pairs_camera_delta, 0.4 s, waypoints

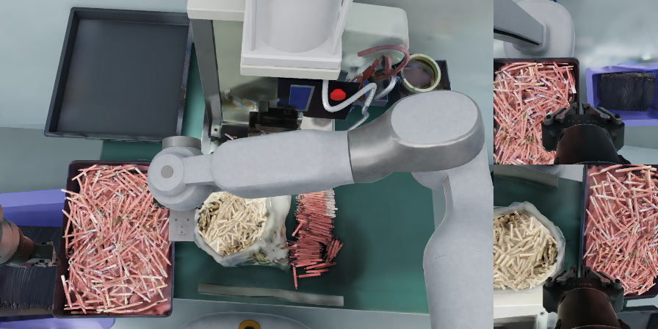R -144 84 995, -18 22 96, -98 -4 -18, 14. L -373 192 945, 9 36 93, -100 5 8, 13. Camera 1009, 0 -34 -94

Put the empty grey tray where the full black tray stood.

R: position x=+25 y=-20 z=-66 rotation rx=+0.2 ry=-0.4 rz=-0.4 grip=-1 | L: position x=+4 y=-48 z=-27 rotation rx=+3.8 ry=-1.5 rz=-8.3 grip=-1
